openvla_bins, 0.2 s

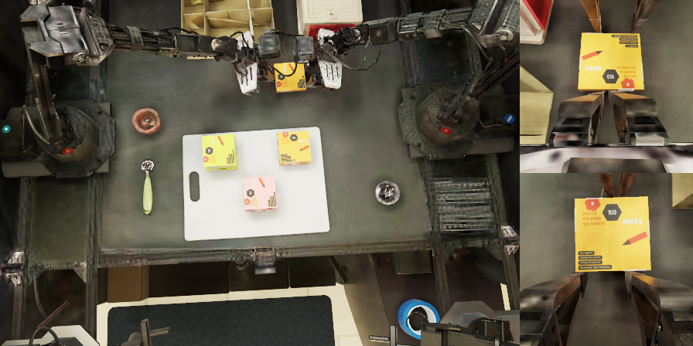R 127 -254 1042, -44 22 87, -7 -98 21, 40. L 29 -258 1044, 66 10 74, 9 97 -22, 4. Camera 1002, 0 -20 -98

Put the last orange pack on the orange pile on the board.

131 147 105 127 126 130 177 127 146 106 128 125 128 14
